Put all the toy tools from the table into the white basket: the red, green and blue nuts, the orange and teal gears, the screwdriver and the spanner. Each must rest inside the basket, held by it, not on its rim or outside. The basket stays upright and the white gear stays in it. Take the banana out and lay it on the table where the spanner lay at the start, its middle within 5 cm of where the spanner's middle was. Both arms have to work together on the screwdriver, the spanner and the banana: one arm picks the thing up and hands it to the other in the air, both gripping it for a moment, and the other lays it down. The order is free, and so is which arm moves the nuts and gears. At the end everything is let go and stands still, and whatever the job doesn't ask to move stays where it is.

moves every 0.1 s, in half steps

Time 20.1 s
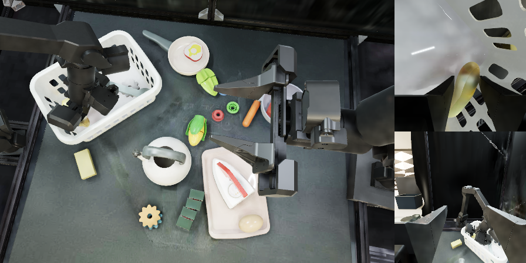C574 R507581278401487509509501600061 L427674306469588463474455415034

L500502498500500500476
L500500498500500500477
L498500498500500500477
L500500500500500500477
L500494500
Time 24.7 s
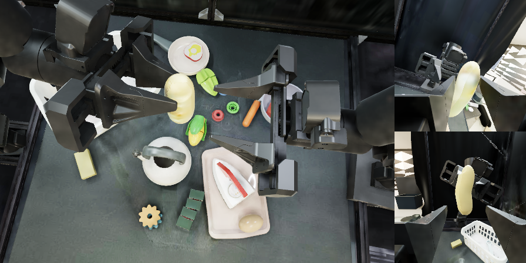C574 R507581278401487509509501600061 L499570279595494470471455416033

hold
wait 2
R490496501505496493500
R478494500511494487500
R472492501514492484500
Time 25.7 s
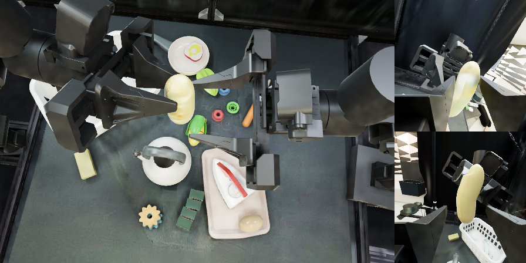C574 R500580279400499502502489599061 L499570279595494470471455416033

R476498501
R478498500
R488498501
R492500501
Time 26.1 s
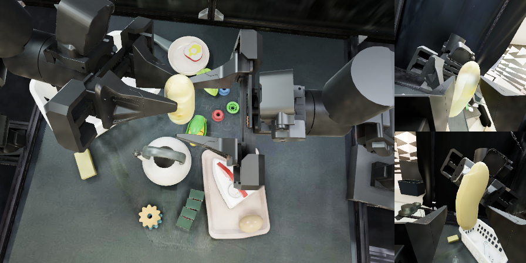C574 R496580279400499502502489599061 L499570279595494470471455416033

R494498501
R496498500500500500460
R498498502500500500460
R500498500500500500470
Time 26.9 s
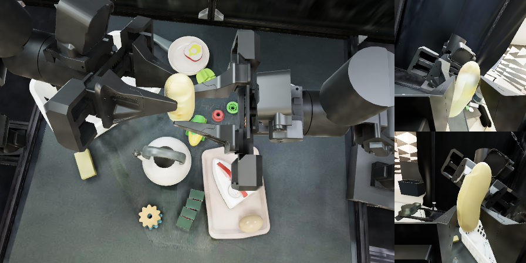C574 R495579279400499502502489599029 L499570279595494471471455416033

hold
hold
hold
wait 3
L500500500500500500523
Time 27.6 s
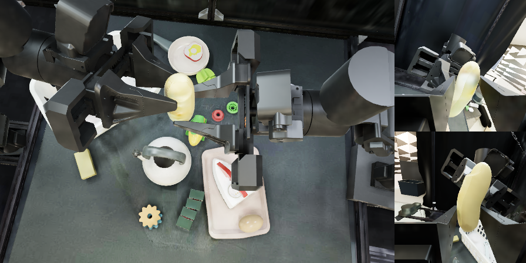C574 R495579279400499502502489599029 L499570279595493471471455416033

L500500500500500500523
L500500500500500500521
hold
hold
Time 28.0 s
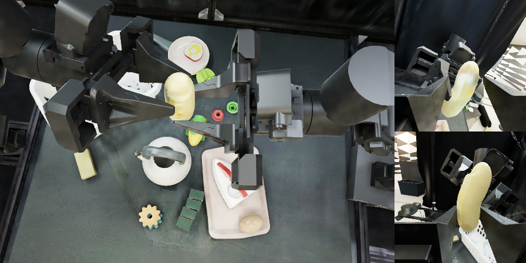C574 R495579279400499502502489599029 L499570279595493471471455416054

hold
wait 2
R508492499 L492492503500500500507
R518484500 L483484506500500500506
R524480499 L477478509
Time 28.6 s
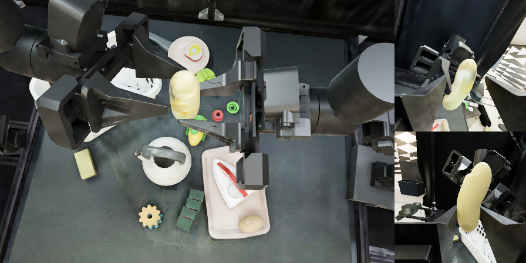C574 R498578279400499502502489599029 L497568280595494471471455416061

R524478497 L477478507
R522480500 L477478507
R514488500 L484486504
R506496499 L492492501
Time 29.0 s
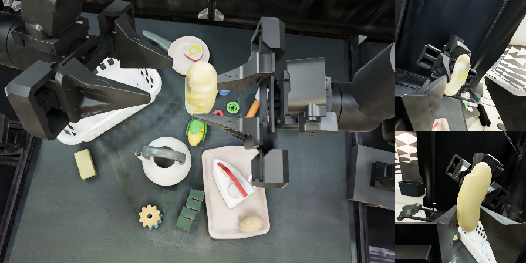C574 R501574279400499502502489599029 L493565281595494471471455416060

hold
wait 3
R500520500501500494490
R502570500507502477490
R514640500519504456490
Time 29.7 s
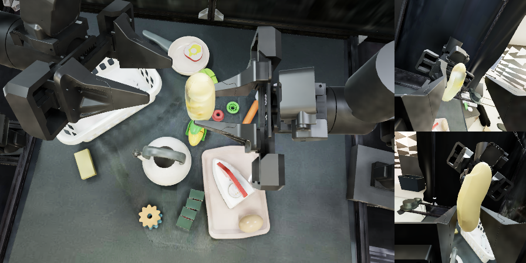C574 R502584279400509503501485599029 L493565281595494471471455416060

R534704500529502432490
R568746496537496417490
R608762492540486407490
R648758490541478403490
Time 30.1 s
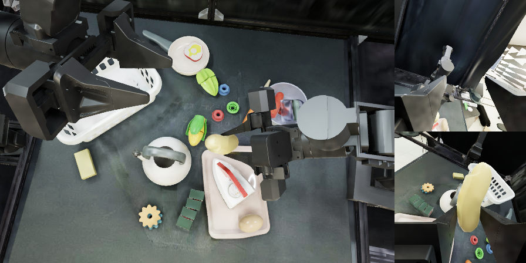C574 R520632278422562506480465592029 L493565281595494471471455416060

R676730490539470403490
R688692493532466410490
R678644494523468421490
R644598496515472440490
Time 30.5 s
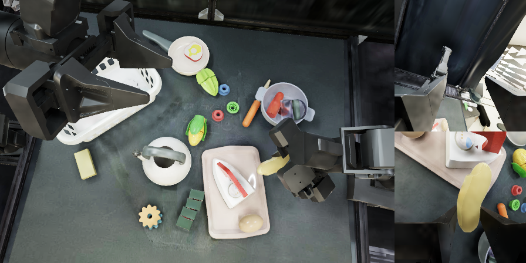C574 R556666276467594510440471575029 L493565281595494471471455416060

R588552498510482465490
R534518500504492485490
R506504499
hold
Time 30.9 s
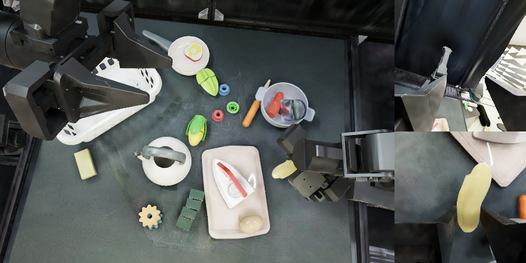C574 R564671276477597511433476570029 L493565281595494471471455416060

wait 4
L515528490495502511500
L546608461482502540500
L569718418475500579500
L553812381478496611500
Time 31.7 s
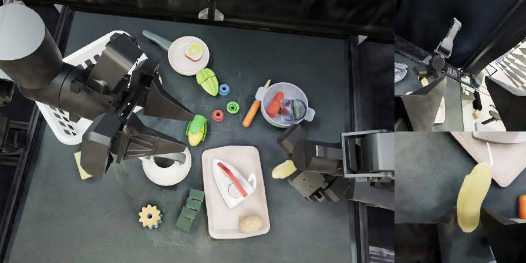C574 R564671276477597511433476570029 L501594269592525469491438422060

L519708419490496574500
L475718418502492574500
L429766407518488591500
L436706429518492568500
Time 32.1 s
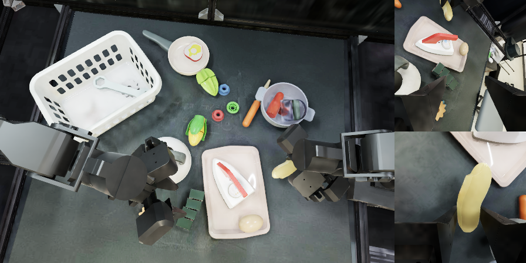C574 R564671276477597511433476570029 L493644251563574477531448420060

L417668459527492557500
L408646470532492551500
L407632478531494545500
L460554498514496519500
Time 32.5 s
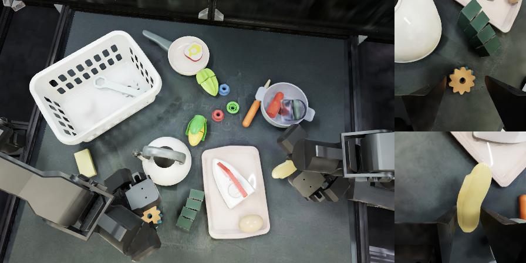C574 R564671276477597511433476570029 L477668246539592494546475415060

L496506500
hold
hold
hold
hold
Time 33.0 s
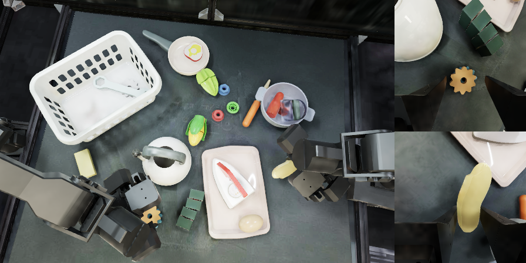C574 R564671276477597511433476570029 L477668246539592495546476415060

R500502500502496496490 L500508498502498514517
R504506500501492490490 L497516494503494530517
R502506500500490486490 L497518494502492538508
R502506500502490486490 L495518494502492538500
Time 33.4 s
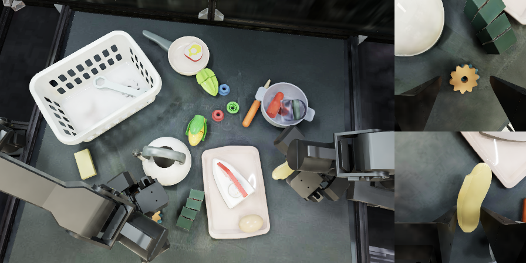C574 R564672276484598510428481567029 L477671245521598498553487416075

R502504500502490486490 L495518494502494538500
R502506502502490486490 L495518494502492538500
R500508502501494492490 L497516494501496524500
R500510502 L502514496501498508500
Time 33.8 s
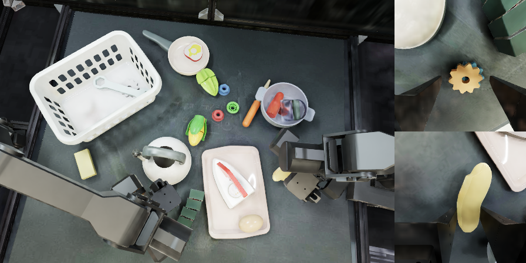C574 R565673276491599511423486562029 L476675244500600500558500419075

R500512502 L502514498
R500512500 L500514498
R500512500 L500512498
R500510500 L500510498
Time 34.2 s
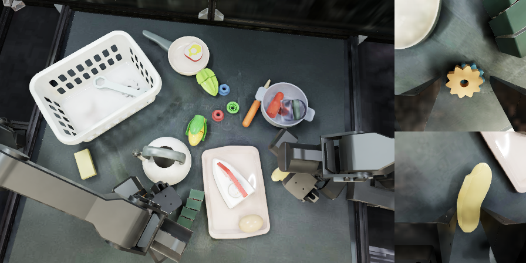C574 R565676276491599511423486562029 L476677244500600500558500418075

R500506502 L500504498500500500460
L498502500500500500460
L498502502500500500471
L500500502500500500483
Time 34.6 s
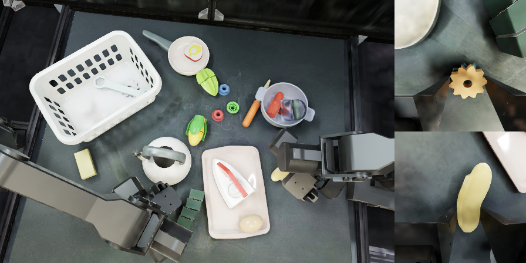C574 R565676276491599511423486563029 L476678244500600500558500418049

L500500500500500500484
L500500500500500500484
R500500500500500500516
R500500500500500500516
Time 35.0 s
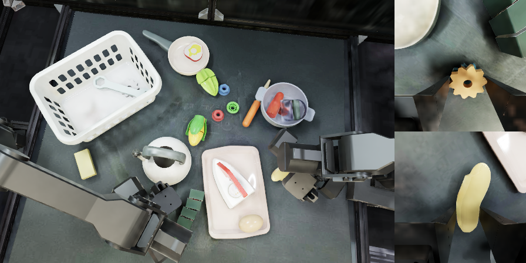C574 R565676276490599511423486563031 L476678244500600500558500418049

R500500500500500500512
hold
hold
hold
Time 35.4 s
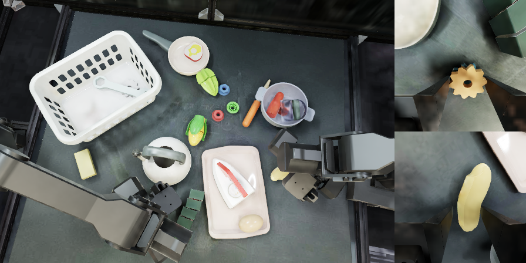C574 R565676276490599511423486563043 L476678244500600500558500418049

hold
L498494500
L498486500
R500490498 L498482500
R500482496 L498480502
R501478494 L494480503
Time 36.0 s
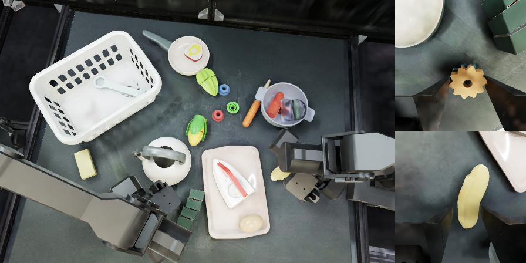C574 R565674276491599511423486562043 L475674244500600500558500418049

R503478494 L492478501
R502476496501494488500 L492476501
R502476500503490473500 L492476501
R500476500504486467500 L492478501
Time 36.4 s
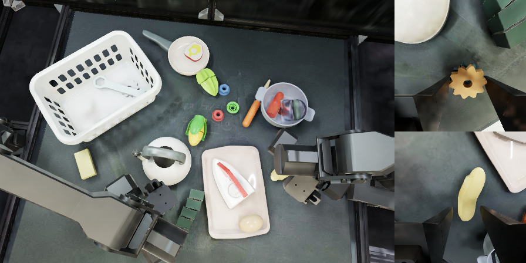C574 R565669275501599512419494559043 L474670244500600500558500418049

R502476500504486467500 L492478501
R500476500504486467500 L490478501
R502476502504486467500 L490478501
R502486500502492480500 L494486501
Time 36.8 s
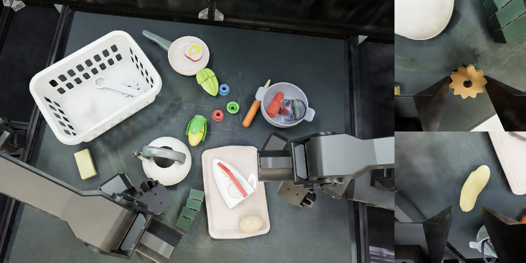C574 R565665275521597515415510551043 L472666244500600500558500418049

R500496500501498492500 L500494500
hold
hold
hold
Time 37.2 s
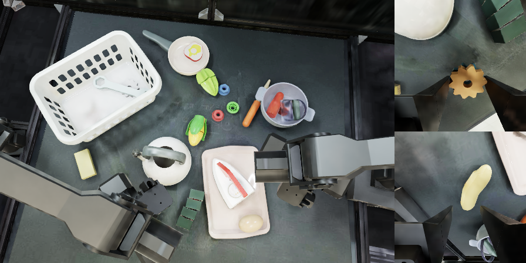C574 R565664275522596516415512551043 L472665244501600500558500418049

hold
R461506529503498508500
R378518600515494523500
R326526672526492533500
R362522666527494525500
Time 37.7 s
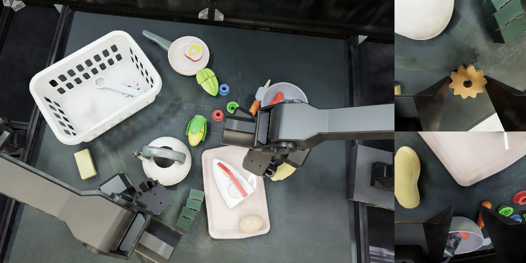C574 R542669297507596527412493548043 L472665244501600500558500418049

R439510585515498510500
R488504517
R502502498
hold
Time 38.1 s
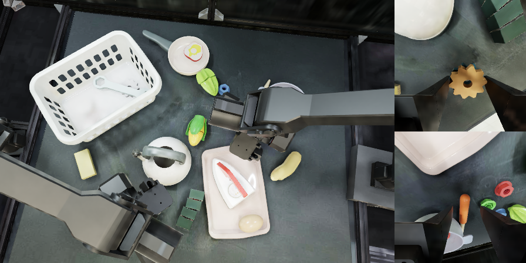C574 R538670304505595531412489547043 L472665244501600500558500418049

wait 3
L498492516500492500490
L491470561500470502490
L477444619500440504490
L452426662500414504490
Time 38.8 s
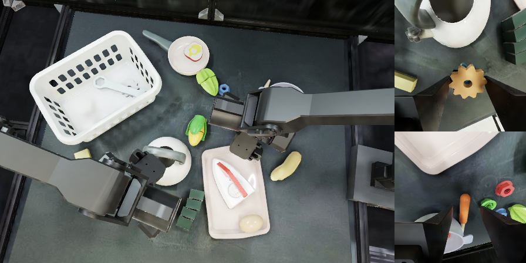C574 R538670304505595531412489547043 L471660256500600500573500432049

L419422676499398506490
L392426667499392506490
L377440643499396506490
L375456607499406506490
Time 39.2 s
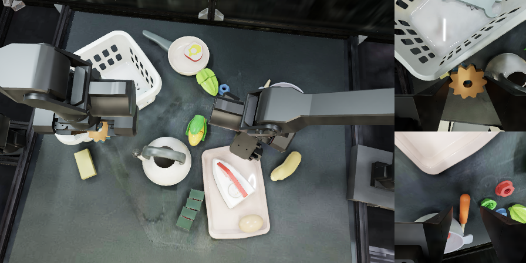C574 R538670304505595531412489547043 L452644290496600500600504498049

L395470568499424506490
L433484534500454502490
L473494511500482500490
L494500503
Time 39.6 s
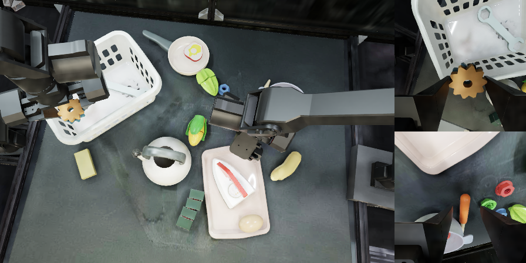C574 R538670304505595531412490547043 L437640299495600498594506534049

hold
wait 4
R500504502498502498500 L502510504498496502490
R502508504498502496500 L505522506498492502490
R501508506497502494500 L505530508498492504490
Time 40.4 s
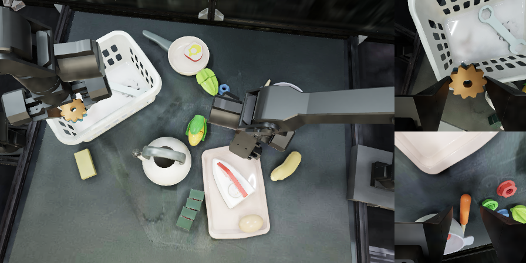C574 R538671304507595530413491548043 L438643300494600497593507536049

R503508506497502494500 L505530508498492504490
R501508506497502494500 L503528508498492504490
R503508508499502494500 L503528506498492504490
R503508506499502494500 L503528506498492504490
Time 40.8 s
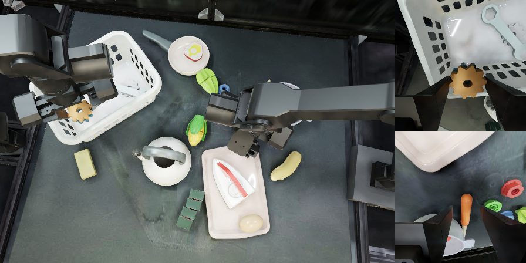C574 R539673305511595528413496549043 L439648301491600496591510541049

R503508506497502494500 L505528508498492504490
R501508506 L505528508498492502490
R501508506500502496500 L505530508498490502490
R500506504 L503522506498492504490
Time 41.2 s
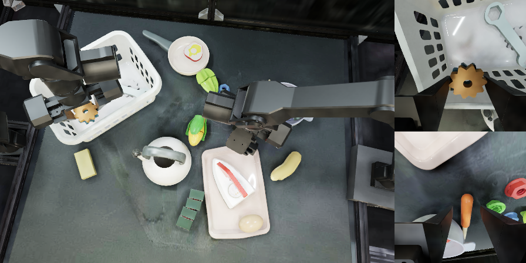C574 R539674306514595527413499550043 L439653303490599494588512545049

R498504504 L503522506498494504490
R500504504 L505524506498494502490
R500506504 L503530506498492504490
R500506502 L505530508498490504490
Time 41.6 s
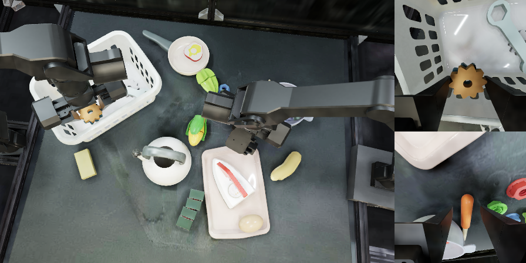C574 R539675307515595527414499550043 L440659304488599493585514550049

R500504502 L503530508496490504490
R500506502 L503530508496492504490
R500504504 L503526506498492504490
R500504502 L505524506498492504490
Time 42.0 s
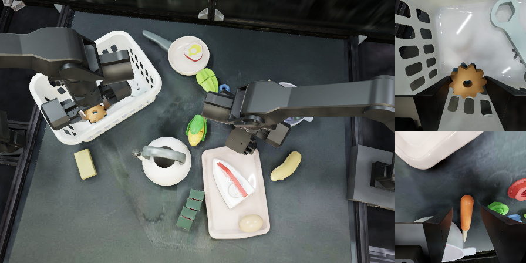C574 R539676307515595527414499550043 L441664306486599491582517554049

R500504502 L505524506498492502490
R500504502 L502528504
R500504502 L500530502
R500504502 L502530502
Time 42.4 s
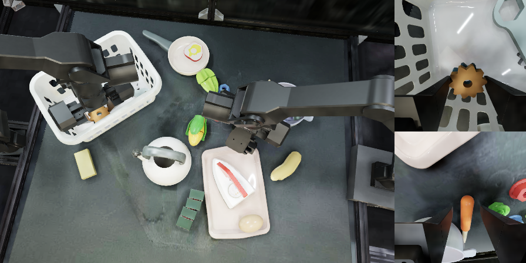C574 R539677307515595527414499550043 L442670307485598490580518557049

L502530502
R500504502 L502530502
L500524500
R500502500500500498460 L500512500
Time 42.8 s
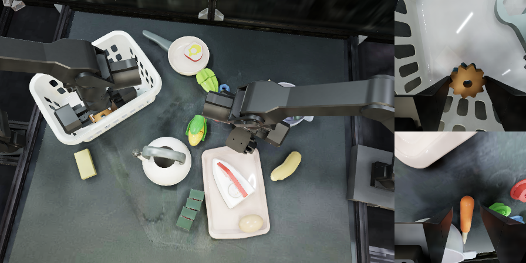C574 R539677308515595527414499550043 L442674307485598490580518557049

R500500500500500498460
R500500500500500500472
R500500502500500500484
R500500500500500500484
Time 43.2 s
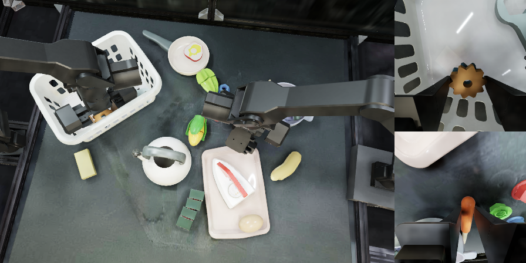C574 R540677308516595527414500550016 L442675307485598490580518557049

R498498502500500502484
L500500500500500500515
L500498500500500500515
L500500500500500500513
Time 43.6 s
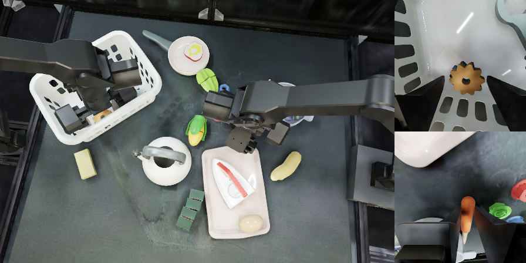C574 R539677308515595527414500550016 L442675307485598490580518557064

hold
hold
hold
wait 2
L500492502
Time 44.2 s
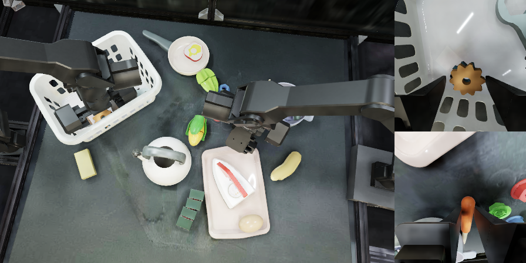C574 R539677308515595527413500550016 L442675307485598489580518557061

L501486506
L503482508
L501482508
L506480513509510493500
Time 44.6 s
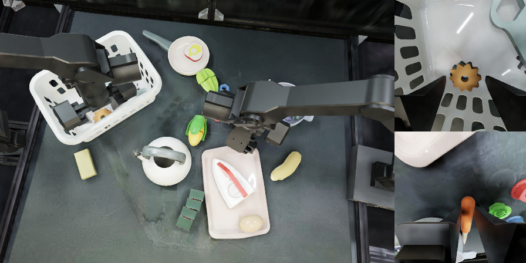C574 R539677308515595527413500550016 L443671308486598490580518557061

L510480517519520488500
L510482517523526485500
L510484517523526485500
L510484517522526483500
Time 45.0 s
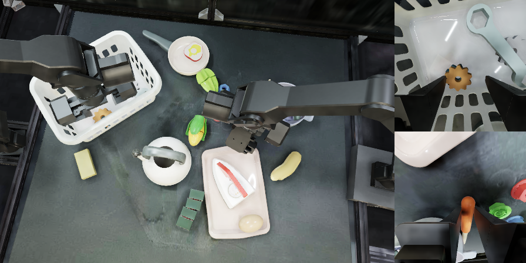C574 R539677308515595527413500550016 L445668312495600505590502543061

L510482519524524483500
R496494500 L510482517522524483500
R492486501 L510480517523524485500
R488482501 L510482517523524485500
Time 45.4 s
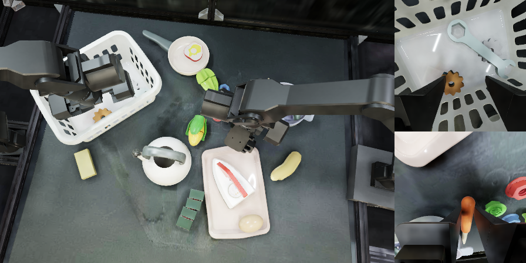C574 R538676308515595527413499550016 L447664315508598520595486526061

R488484501 L510482517525524485500
R482484504501504506490 L510482517522526483500
R481484506499508512490 L510482519522526483500
R479484506500510516490 L510482517522524483500
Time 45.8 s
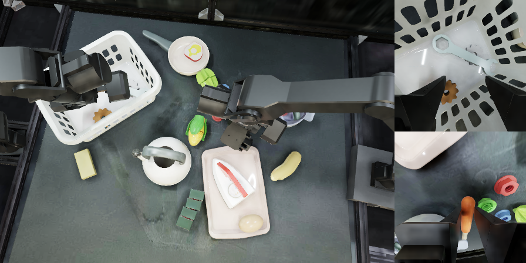C574 R535673309511596526415496553016 L449661318524592532596473506061

R477484509500510518490 L510480517525524485500
R479486508500510516490 L510480517525524485500
R479486506500510516490 L510482517523524485500
R477482507500510518490 L510482517522524483500
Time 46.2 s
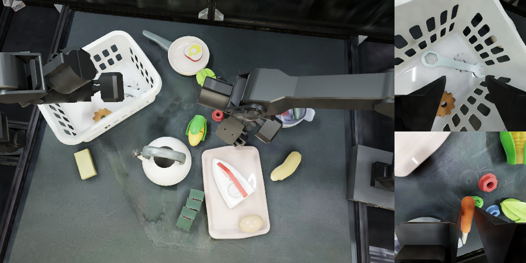C574 R531670310502597526420486558016 L451657321540583540592463485061

R477482507500510518490 L510480517522524483500
R479484506500510516490 L510480515523526485500
R479484508500510516490 L510480515523526485500
R487490506501506510490 L507488509513514490500
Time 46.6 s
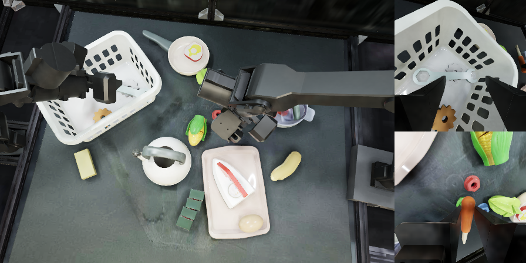C574 R527667311493596526426478563016 L453654324555572543583458464061

R494496503 L502496504506504495500
hold
hold
hold
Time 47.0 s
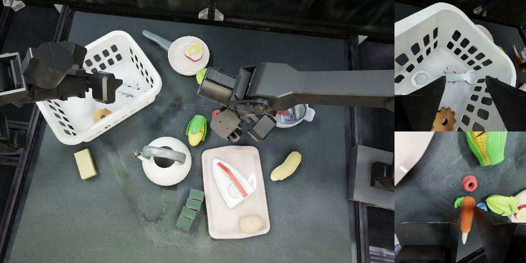C574 R526667312493596526427477564016 L453654324556571543582457463061

hold
L508494495502504498500
L531480488509516493500
L563458473519534486500
L590436456528548481500
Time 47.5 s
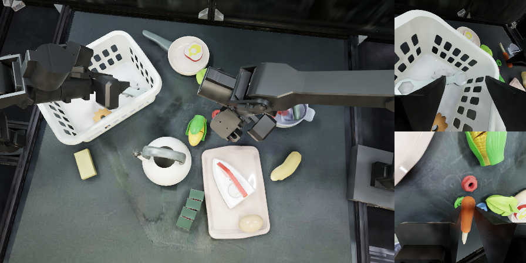C574 R526667312493596526427477564016 L461648321567563539573456447061

L604416436537560474500
L608402420545564467500
L600392404550564462500
L589384393552560458500
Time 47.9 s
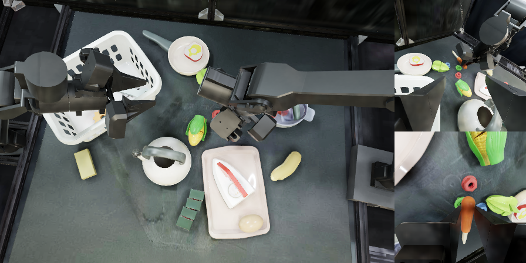C574 R526667312493596527427477564016 L482629304592535519531467411061

L568386390550554458500
L549392394545546457500
L532408406540538461500
L518432428531526468500
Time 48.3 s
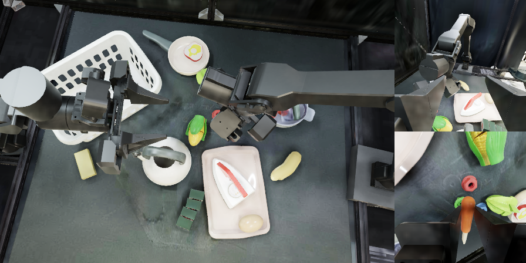C574 R526667312493596527427477564016 L491610284600506495495492400061

L509458457518514480500
L504484481507506493500
L502496498
hold
